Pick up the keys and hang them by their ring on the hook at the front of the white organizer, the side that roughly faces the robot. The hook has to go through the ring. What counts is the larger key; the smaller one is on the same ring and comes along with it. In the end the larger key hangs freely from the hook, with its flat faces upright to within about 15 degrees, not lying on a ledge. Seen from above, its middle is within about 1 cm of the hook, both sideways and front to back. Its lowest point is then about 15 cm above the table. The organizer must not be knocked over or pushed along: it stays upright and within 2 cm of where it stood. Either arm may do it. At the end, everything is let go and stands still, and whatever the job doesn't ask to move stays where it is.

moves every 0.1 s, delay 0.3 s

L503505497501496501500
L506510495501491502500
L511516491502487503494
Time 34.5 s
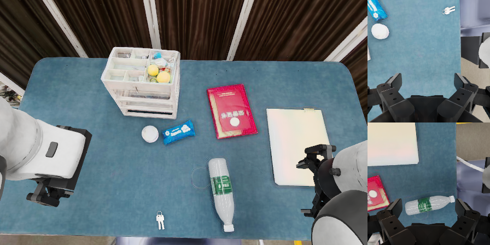C568 R562618256500600497488497401085e550530141 L438618266499600496487496401085e425530152

L512517490502484503494
L512518489502483504493
L513519489502483504500
L514520490501483504495
L513520489501482504500
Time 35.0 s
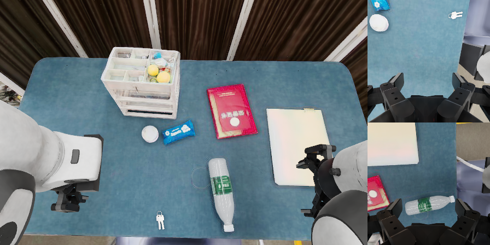C568 R562618256500600497488497401085e550530141 L442625262495600497509497400078e427531150

L512520489500482504500
L513520490499483504500
L514520490498483503494
L514520491498482503494
L514520490498482503493
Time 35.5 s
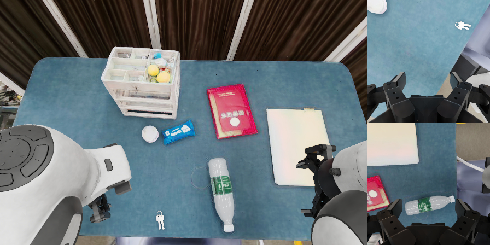C568 R562618256500600497488497401085e550530141 L448635256489599495541500409073e431532149

L514520489498482503500
L514520490497482503495
L513520490497483503500
L514520490497483502495
L515519490497482502500
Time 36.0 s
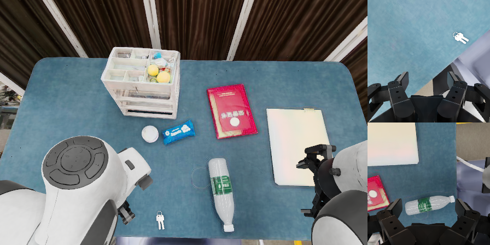C568 R562618256500600497488497401085e550530141 L455645250486598487569500428063e436529155

L515520489497482502494
L515521490497483502500
L515520490497483501495
L514519490496482501500
L514520490496482501494
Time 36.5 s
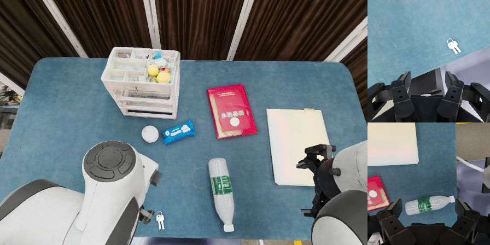C568 R562618256500600497488497401085e550530141 L462655244488596477589500455056e439526165

L515520490496482501500
L516520489497482500495
L515520489496483500500
L514521489496483500500
L514519491497484500500
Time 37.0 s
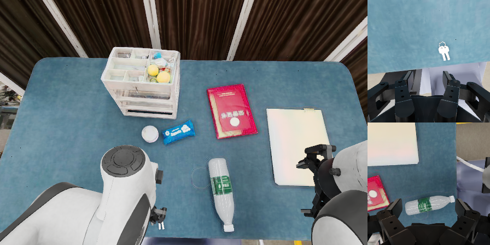C568 R562618256500600497488497401085e550530141 L469665238495594467599500487049e441524178

L509512495499490499500
L507509494499492499500
L507509494498491499500
L508510494498492500500
L507509496499494500500
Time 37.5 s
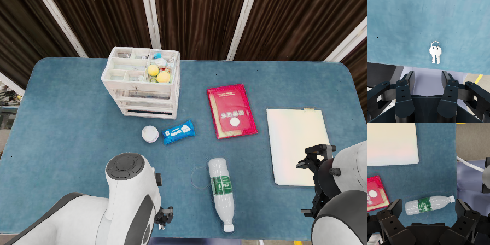C568 R562618256500600497488497401085e550530141 L475674233505592462599500513045e441524189

L505504498499496500500
L504504497499496499500
L504505497499496499500
L505507497499495499500
L505507497499495500500
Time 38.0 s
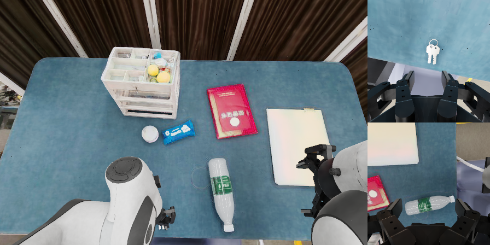C568 R562618256500600497488497401085e550530141 L477677231510591460597500525045e441524194

L504505498500497500500
L503502499
hold
hold
hold
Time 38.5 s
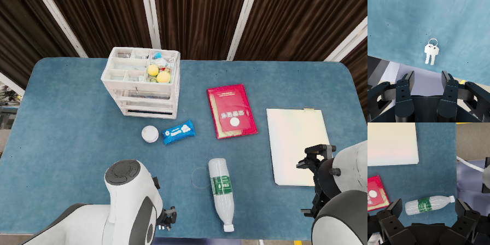C568 R562618256500600497488497401085e550530141 L479679230513591460595500531045e441524198

L502507500
L504513500
L505517500
L504516502
L502511502
L500507502
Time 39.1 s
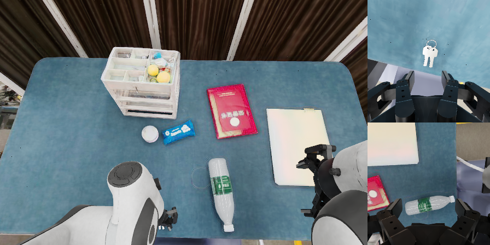C568 R562618256500600497488497401085e550530141 L480683230513591460595500532045e441525203

L500502501
L500500500
L500500500
hold
hold
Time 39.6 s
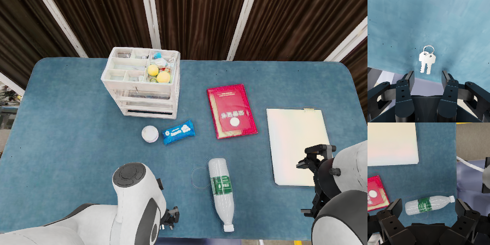C568 R562618256500600497488497401085e550530141 L481686230513591460595500532045e441527211

L500499500500500500460
L500499500500500500460
L500499500500500500460
L499500499500500500467
L499501499500500500475
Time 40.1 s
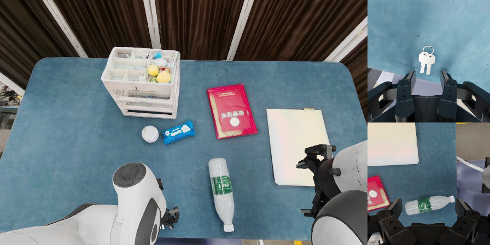C568 R562618256500600497488497401085e550530141 L481686230513591460595500532037e441527211

L499502499500500500484
L499502499500500500493
L499502499500500500493
L499502499500500500493
L499502499
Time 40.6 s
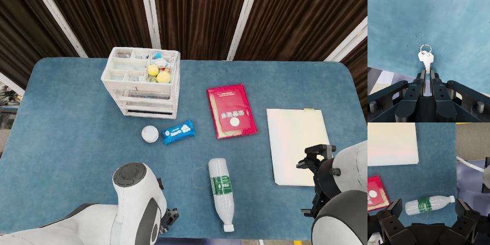C568 R562618256500600497488497401085e550530141 L481686230513591460595500532007e441527209

L499502499
L499502499
L499502499
L499497499
L499492499
L499480499
L501470501
L501466500
L501468499
L501482500
L501493500
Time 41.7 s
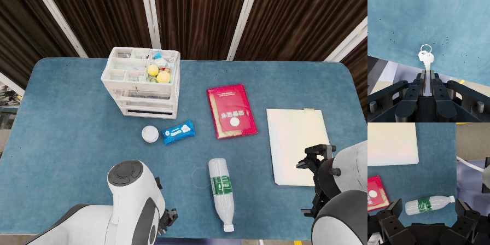C568 R562618256500600497488497401085e550530141 L481678230513591460595500532007e442524197

hold
hold
L502499502
L502499502
hold
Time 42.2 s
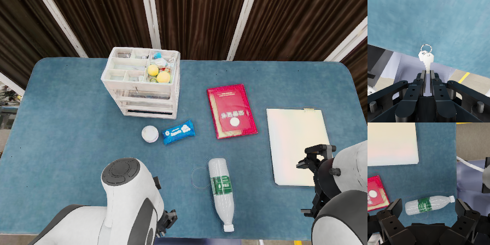C568 R562618256500600497488497401085e550530141 L480671230513591460595500532007e442524185

hold
hold
L498491509503502501493
L495481518507503502493
L491470528511505504493
L489466531512506505493
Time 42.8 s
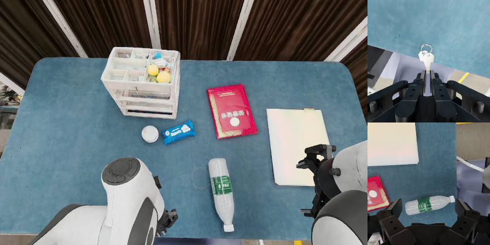C568 R562618256500600497488497401085e550530141 L481671231513591461595500531007e442524183

L488468538514506505493
L486470541514506504493
L487479537512506503493
L489484533510505503493
L490488532510504503493
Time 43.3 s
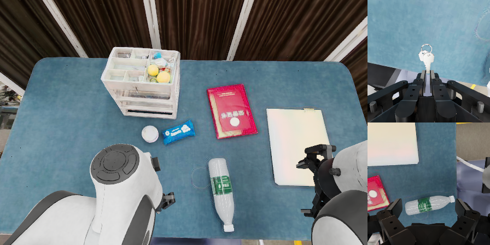C568 R562618256500600497488497401085e550530141 L477656247505598481598499521007e442526168

L490487533510504502493
L490488533510505502493
L490488533510505502493
L490490533510504502493
L490491533510504502493
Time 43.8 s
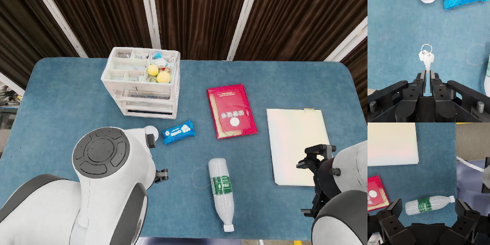C568 R562618256500600497488497401085e550530141 L472648265501600501599499512007e443527166

L490491534510505501493
L491491534510505501493
L490492535510504501493
L490492535510504501493
L494496520505503500493
